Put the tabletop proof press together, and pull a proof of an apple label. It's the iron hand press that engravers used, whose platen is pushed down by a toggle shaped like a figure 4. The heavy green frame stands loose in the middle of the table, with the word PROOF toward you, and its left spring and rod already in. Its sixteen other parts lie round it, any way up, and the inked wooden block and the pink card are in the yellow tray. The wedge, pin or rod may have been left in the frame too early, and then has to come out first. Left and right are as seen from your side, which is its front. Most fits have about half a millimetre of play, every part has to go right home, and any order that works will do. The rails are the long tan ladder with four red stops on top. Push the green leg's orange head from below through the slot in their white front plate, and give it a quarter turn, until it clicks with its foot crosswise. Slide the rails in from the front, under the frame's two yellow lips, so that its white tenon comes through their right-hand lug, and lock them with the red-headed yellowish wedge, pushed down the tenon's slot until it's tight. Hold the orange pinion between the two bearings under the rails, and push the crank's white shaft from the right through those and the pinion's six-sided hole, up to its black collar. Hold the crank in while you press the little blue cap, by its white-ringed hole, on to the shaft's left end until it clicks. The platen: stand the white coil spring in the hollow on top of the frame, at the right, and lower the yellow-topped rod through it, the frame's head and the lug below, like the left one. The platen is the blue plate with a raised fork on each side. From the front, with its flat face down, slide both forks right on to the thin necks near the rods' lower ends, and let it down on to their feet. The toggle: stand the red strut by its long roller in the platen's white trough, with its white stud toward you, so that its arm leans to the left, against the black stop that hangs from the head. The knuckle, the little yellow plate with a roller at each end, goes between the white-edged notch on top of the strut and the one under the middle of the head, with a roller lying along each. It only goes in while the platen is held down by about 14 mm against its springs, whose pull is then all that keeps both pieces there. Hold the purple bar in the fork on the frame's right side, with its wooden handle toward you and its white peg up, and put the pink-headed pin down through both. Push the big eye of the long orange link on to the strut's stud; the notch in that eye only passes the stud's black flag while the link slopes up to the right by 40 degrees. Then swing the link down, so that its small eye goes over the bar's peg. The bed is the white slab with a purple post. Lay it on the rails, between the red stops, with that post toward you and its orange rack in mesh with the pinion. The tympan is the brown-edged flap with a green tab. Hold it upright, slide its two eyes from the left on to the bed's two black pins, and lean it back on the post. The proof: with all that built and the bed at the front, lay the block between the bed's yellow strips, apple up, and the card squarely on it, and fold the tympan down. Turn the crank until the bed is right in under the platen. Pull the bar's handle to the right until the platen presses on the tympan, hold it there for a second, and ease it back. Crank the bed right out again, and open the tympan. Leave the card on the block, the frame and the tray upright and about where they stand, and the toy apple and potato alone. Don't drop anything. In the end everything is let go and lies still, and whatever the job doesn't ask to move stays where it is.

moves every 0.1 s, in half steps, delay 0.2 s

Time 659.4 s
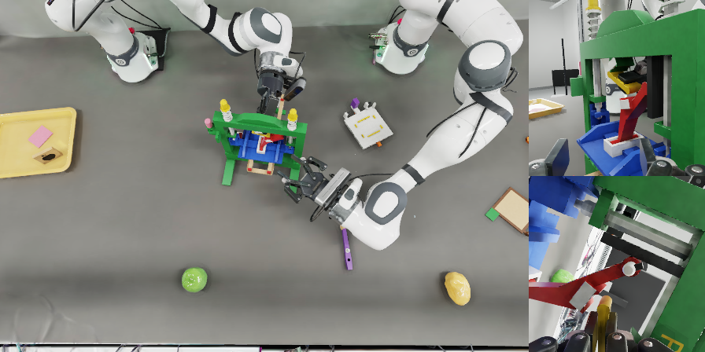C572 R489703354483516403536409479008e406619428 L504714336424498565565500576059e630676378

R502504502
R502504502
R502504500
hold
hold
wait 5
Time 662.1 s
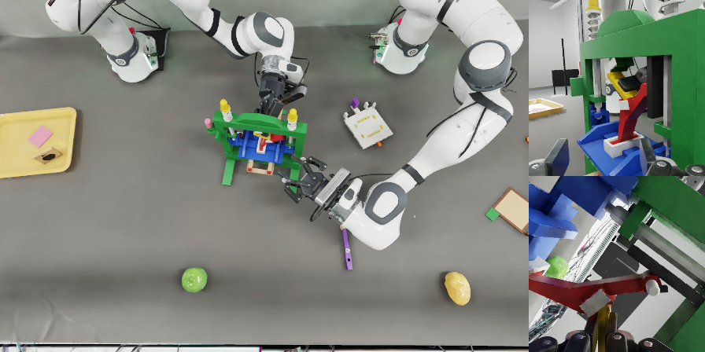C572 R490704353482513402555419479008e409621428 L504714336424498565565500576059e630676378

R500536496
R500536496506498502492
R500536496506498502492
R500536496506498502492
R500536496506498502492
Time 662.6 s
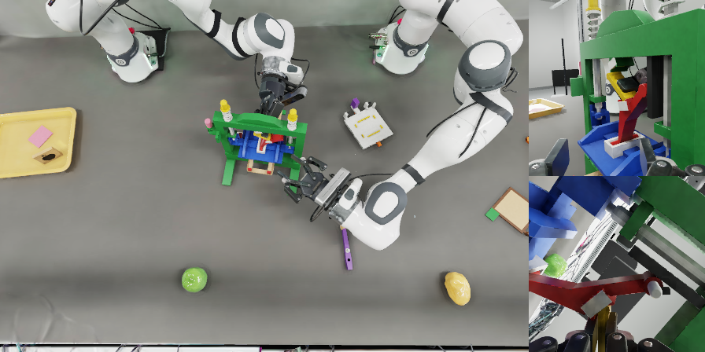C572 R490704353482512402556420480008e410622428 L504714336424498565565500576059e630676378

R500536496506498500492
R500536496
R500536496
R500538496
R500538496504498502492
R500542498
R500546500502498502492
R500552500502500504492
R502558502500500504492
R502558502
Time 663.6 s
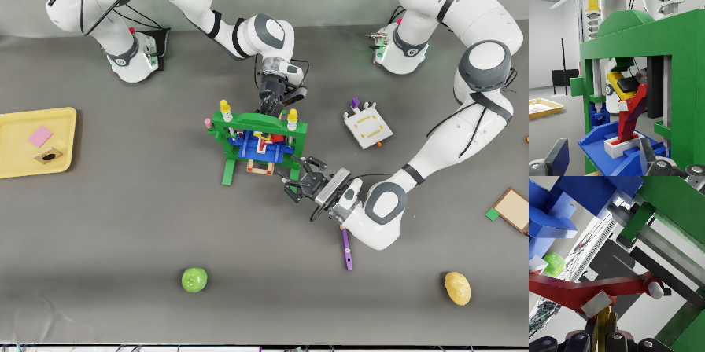C572 R490704353482510402557420481008e410622428 L504714336424498565565500576059e630676378

R502560502502500502492
R502562502502498502492
R502558502
R502560502
R502562504504498500492
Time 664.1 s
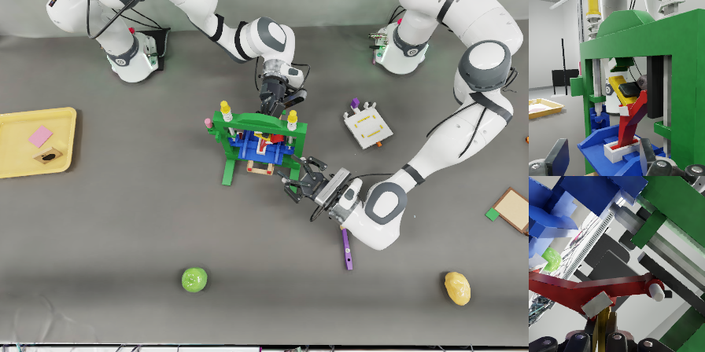C572 R490706353481505402560421484008e413625428 L504714336424498565565500576059e630676378

R502564504
R502564504
R500564502508498499492
R500562502508498499492
R500560502508498497492
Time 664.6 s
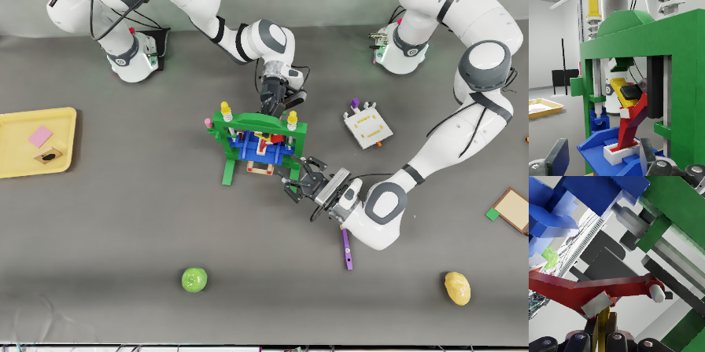C572 R490707353481503402561422486008e414626428 L504714336424498565565500576059e630676378

R500560502508498497492
R500560502510498497492
R500560502510498497492
R500560502510498497492
R500560502510498497492
R500560502510498499492
R500560502510498501492
R502558502512498507492
R502558504511498513492
R504558504513498519492
R504556504513498523492
R504556504514498527492
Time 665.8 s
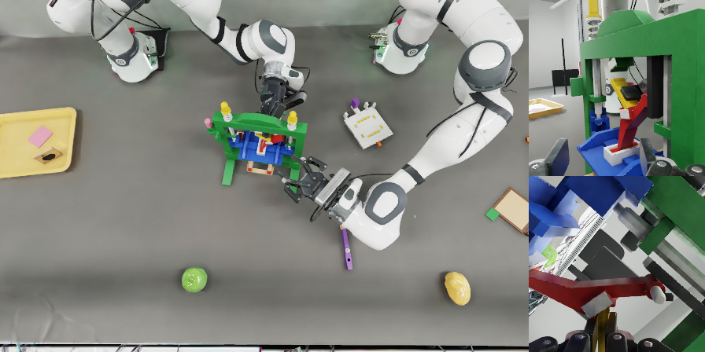C572 R490707353481502402564424486008e414626428 L504714336424498565565500576059e630676378

R504556504516498527492
R504556504516500527492
R504556504516500527492
R504558504516500525492
R504558504517500523492
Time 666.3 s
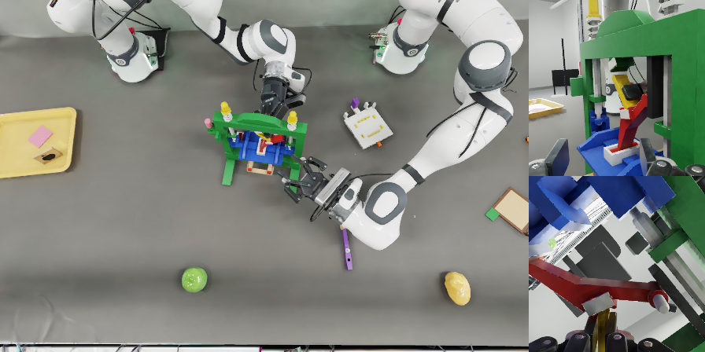C572 R491706353481501402575436485008e415627429 L504714336424498565565500576059e630676378

R502558504515500517492
R502558504515500511492
R502560504514500507492
R500560504514500503492
R500560504514500501492
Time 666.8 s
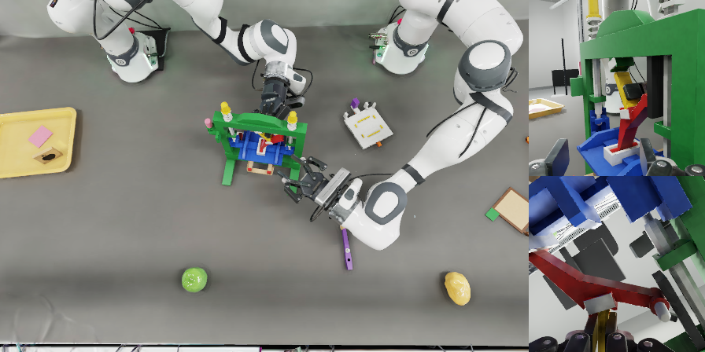C572 R492706353481500402583446484008e415627429 L504714336424498565565500576059e630676378

R500560504514500501492
R500560504514500501492
R500560504514500501492
R500560504514500501492
R500560504514500501492
R500558504514500501492
R500556504512500501492
R500552504512500501492
R500546504512500501492
R500538504512500501492
R500532502512500501492
R500524502510500501492
R500518502510500499492
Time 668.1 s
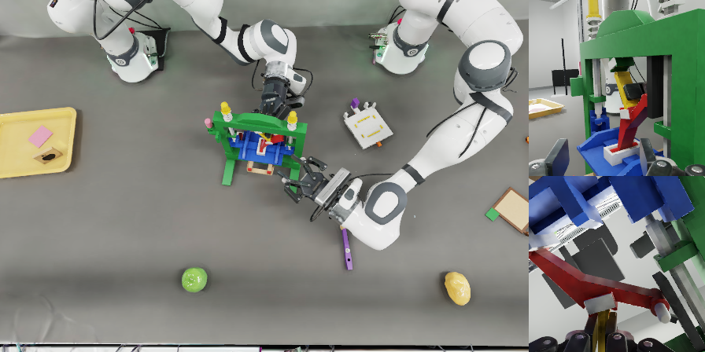C572 R492706353481500402583447484008e415627429 L504714336424498565565500576059e630676378

R500510502510500499492
R500504502510500499492
R500500502510500499492
R500496502508500499492
R500494502508500499492
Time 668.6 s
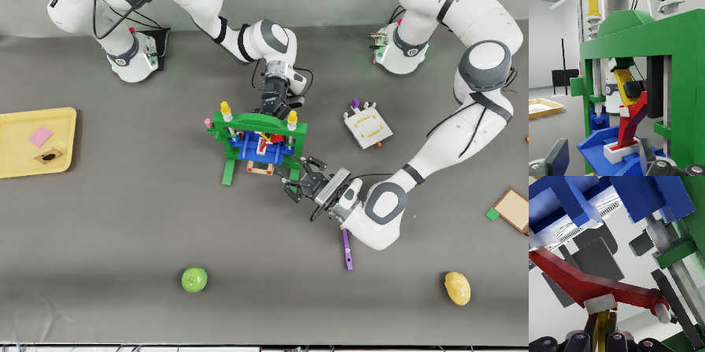C572 R492705353481500402584448484008e415627429 L504714336424498565565500576059e630676378

R500494502508500499492
R500490502508500499492
R500490502506500498492
R500488502506500498492
R500488502506500498492
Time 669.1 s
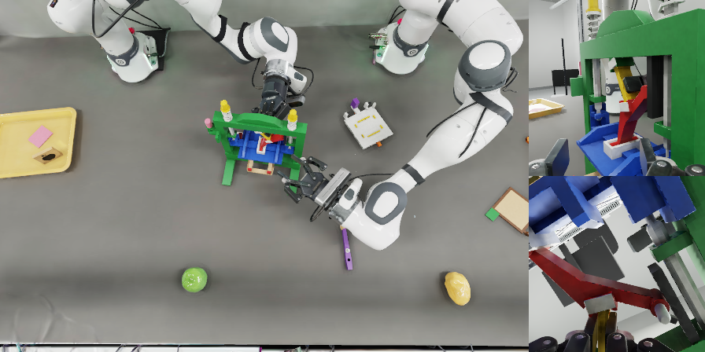C572 R492703353480500402584448483008e415626430 L504714336424498565565500576059e630676378

R500488502506500498492
R500488502506500498492
R500488502506500498492
R500488502
R500488502
R500488500
R500488500
R500488500
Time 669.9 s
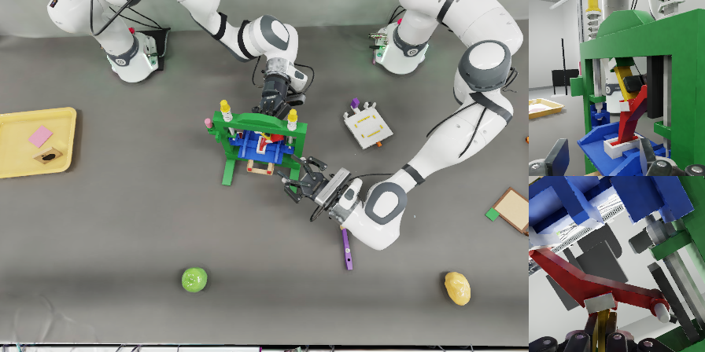C572 R492703353480503402583448481008e414625430 L504714336424498565565500576059e630676378

R500488500
R500490500
R500490500
R500492500
R500496500
R500498500
R500500500500500500492
hold
R500502500
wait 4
R500502500500500500514
R500502500500500500507
R500502500500500500507
R498508500
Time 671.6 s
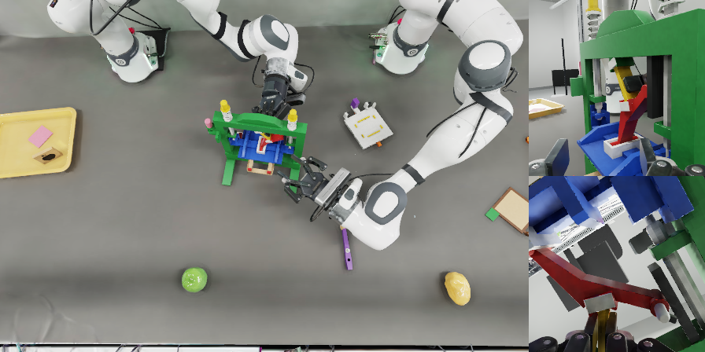C572 R492703353480504402583448481012e414625430 L504714336424498565565500576059e630676378

R500514500
R500514500
R500514500
R500514500
R500514500
R500514500
R500512500
R498510500
R496504500
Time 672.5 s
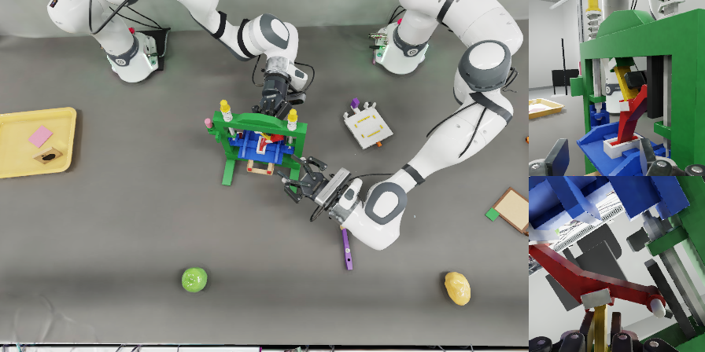C572 R492703353480504402584448481014e414624430 L504714336424498565565500576059e630676378

hold
hold
hold
hold
hold
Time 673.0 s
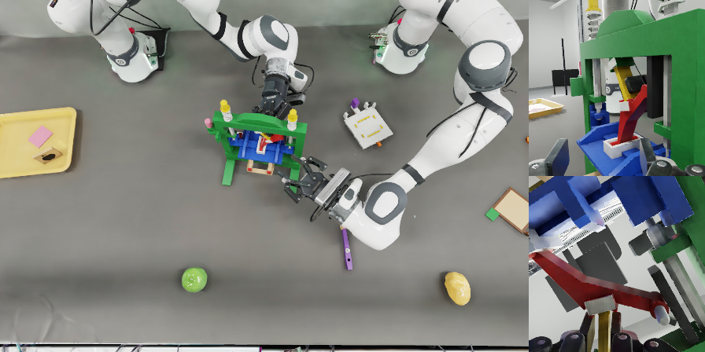C572 R492704354480504402584448481014e414625430 L504714336424498565565500576059e630676378

hold
R500498506
R501498514
R506498536
R511498555
R509494579504504500500
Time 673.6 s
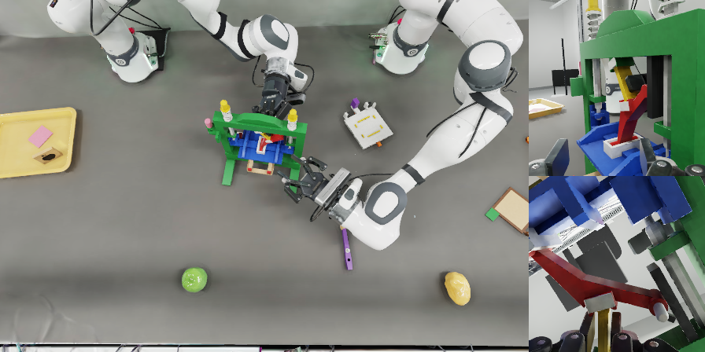C572 R492703354480503402583448481014e414625430 L504714336424498565565500576059e630676378

R504490596506510498500
R501490586506510498500
R493482586510516497500
R485474581514522497500
R479468579516526495500
